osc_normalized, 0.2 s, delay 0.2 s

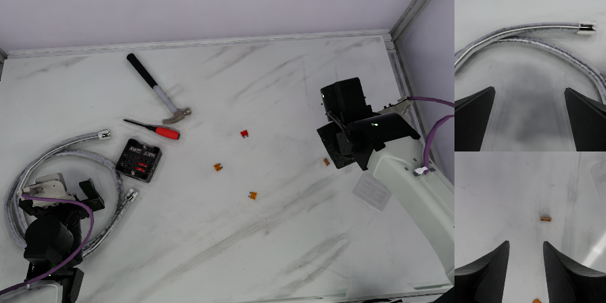R 382 -284 104, 36 -40 -84, -91 -36 -21, 42. L 346 329 46, 94 23 -26, 22 -97 -8, 84. Camera 142 -10 763, 34 -4 -94, -8 -100 1

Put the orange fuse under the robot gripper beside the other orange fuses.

[-0.002, -0.015, -0.058, -0.008, 0.038, -0.021, 0.01, 0.000, 0.000, 0.000, 0.000, 0.000, 0.000, -1.00]
